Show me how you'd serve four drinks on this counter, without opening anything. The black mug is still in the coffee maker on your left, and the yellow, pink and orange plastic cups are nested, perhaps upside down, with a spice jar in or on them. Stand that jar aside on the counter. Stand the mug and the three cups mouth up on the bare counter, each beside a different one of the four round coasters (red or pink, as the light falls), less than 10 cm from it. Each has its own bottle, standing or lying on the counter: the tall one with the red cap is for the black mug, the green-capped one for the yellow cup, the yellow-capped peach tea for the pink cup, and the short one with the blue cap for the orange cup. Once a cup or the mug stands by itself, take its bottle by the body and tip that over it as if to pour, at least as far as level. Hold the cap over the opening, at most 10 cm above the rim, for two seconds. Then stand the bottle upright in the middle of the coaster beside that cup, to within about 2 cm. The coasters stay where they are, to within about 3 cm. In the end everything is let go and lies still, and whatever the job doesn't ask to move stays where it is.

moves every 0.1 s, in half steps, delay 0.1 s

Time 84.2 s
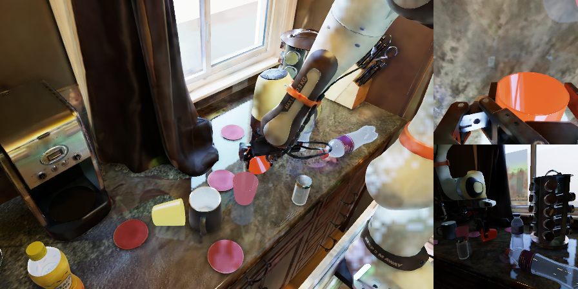C542 R538679423499600504401499484076e590524370

R501408513491530510490
R501410523482556525490
R499416530474576537490
R493428535466588549490
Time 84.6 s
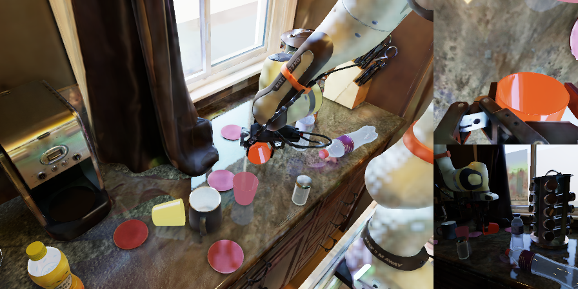C542 R538667427488599500401488512076e592521361

R488436539460594555490
R482446542457592563490
R474450543454590568490
R470454547455588575490
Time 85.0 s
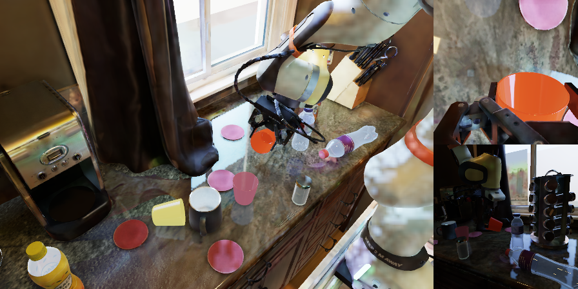C542 R539661432463593494423473558076e594520359

R465456551456586578490
R463462558460582581490
R464468565461580583490
R465476573465578588490
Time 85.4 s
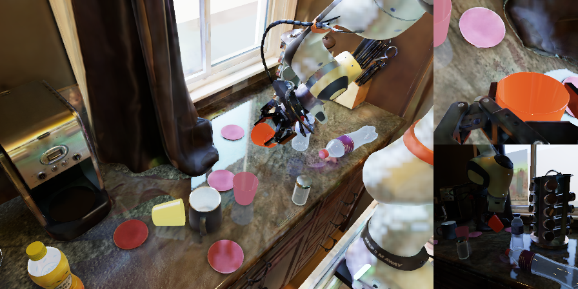C542 R537656438427568502477472593076e598521364

R469480577469578588490
R475494586475574588490
R481504592480570584490
R489520589489560569490
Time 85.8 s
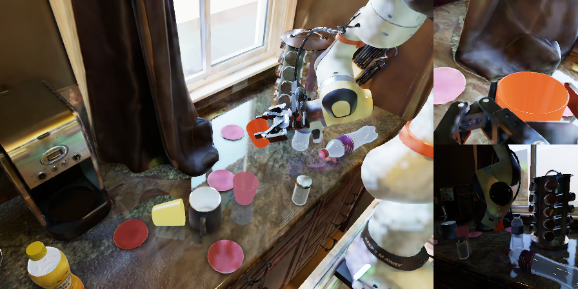C542 R534655447410534526524491597076e600526377

R494532587496552554490
R496546571504544531490e494566597
R496554560508536514490e483558576
R494542543509528505490
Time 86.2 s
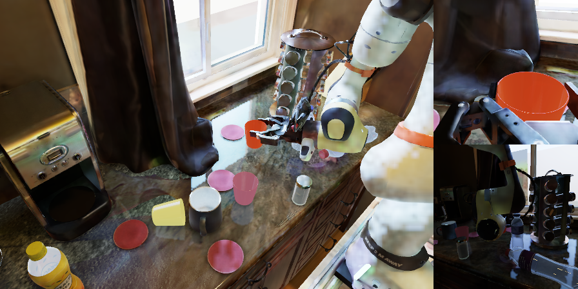C542 R534662454413518546547503588076e602534391

R490528534507522501490
R491508532509514501490
R493496531510510503490
R496494528509508501490
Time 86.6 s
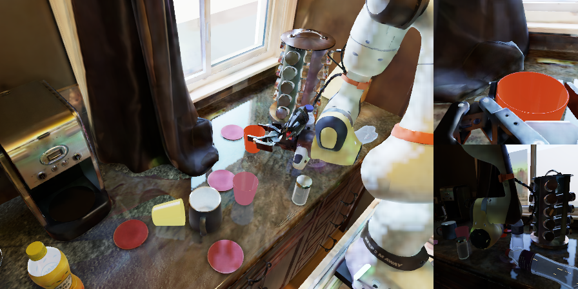C542 R534666455416518551553503585076e600538395

R496494528509506501490
R495494526509506501490
R495494526509506501490
R496494521507504501490
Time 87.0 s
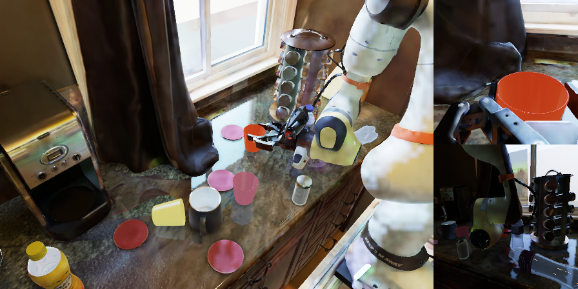C542 R534666456417517553554502584076e600538396

R496496512
R499498507
hold
hold
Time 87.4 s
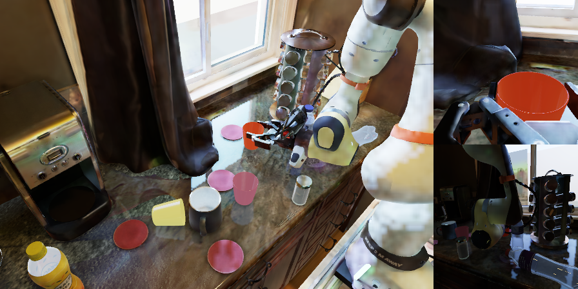C542 R533666458417516554555500584076e600539397

hold
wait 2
R499498498500500500514
R499498498500500500512
R499498498500500500512
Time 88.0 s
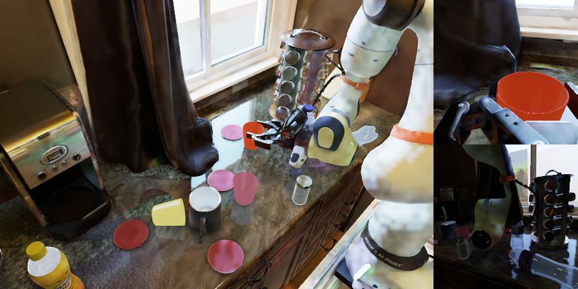C542 R533666458418515554555500583078e600539397

R499498498500500500507
R523494482499504498500
R547490466500508496500
R565478443507514484500
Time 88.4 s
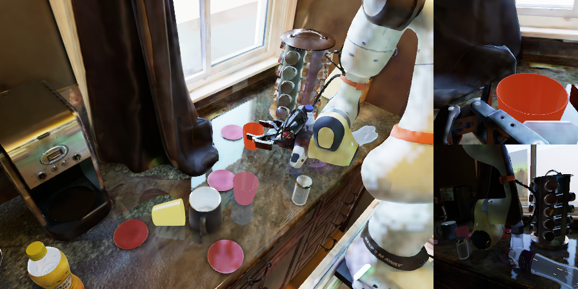C542 R534666458418516555555500583088e600538396

R576462426512520476500
R569422416528504463500
R562388408539486454500
R570366434542476450500
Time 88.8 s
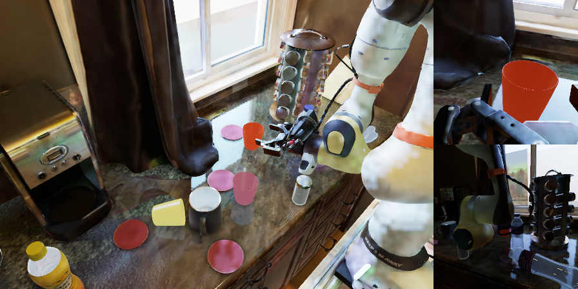C542 R542663450423520560559486580088e601532387

R583356460543472452500
R617364489534482462500
R646380507522492469500
R663420507502508484500
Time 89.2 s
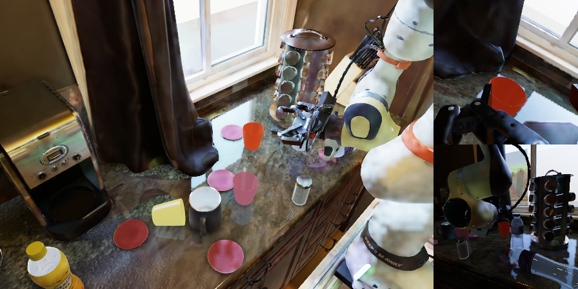C542 R553644447421524556544459580088e603520362

R664452504487518495500
R644504493467524505500
R624544486453526513500
R600584481441526520500
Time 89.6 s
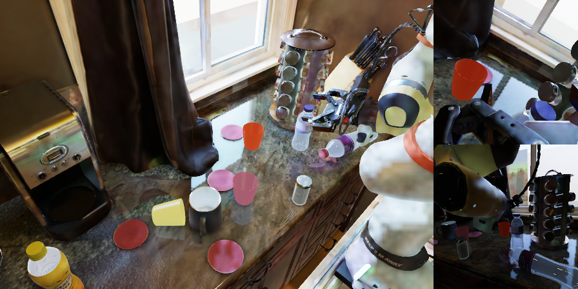C542 R576637450426528562550461577088e606518349

R588610482434526525500
R567606485442522522500
R553594493451516518500
R536566498467508509500
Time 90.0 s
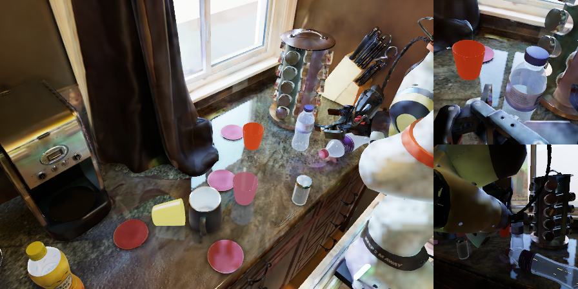C542 R588648447431535563564489576088e609519355

R524540501478502505500
R518522501486500502500
R515512500489500500500
R514508498491500499500
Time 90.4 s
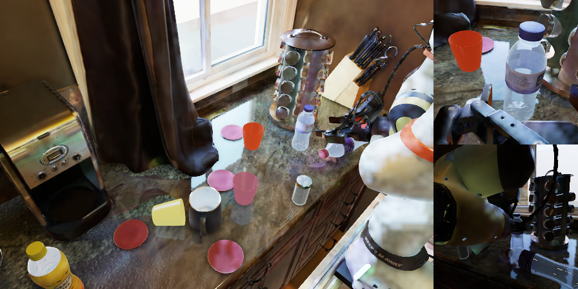C542 R590654447432538562567498575088e611520362

R514508498493498499500
R513506499495498498500
R508506499
R504504498
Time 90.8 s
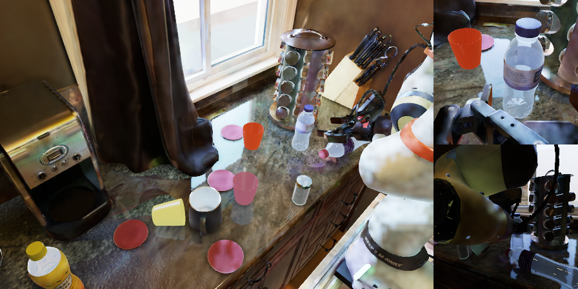C542 R591654447431540561566499575088e611521362

R499504498
hold
hold
hold
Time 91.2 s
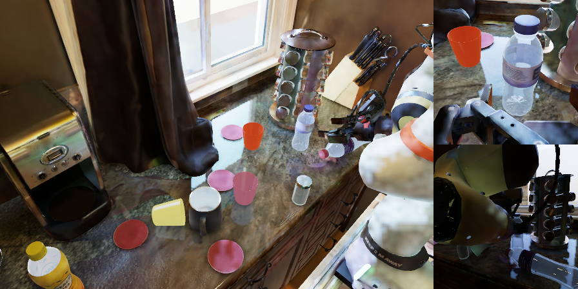C542 R592655447431540560566500575088e612521363

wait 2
R481512516500494500500
R463524532500488500500
R441538552500482500500
R424550563498478501500
R429550559500482500500
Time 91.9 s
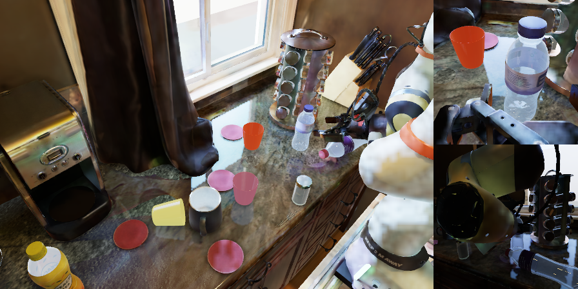C542 R585657452427541555560500580088e611523369

R439546551500486500500
R459536538500492500500
R475524528
R489514520
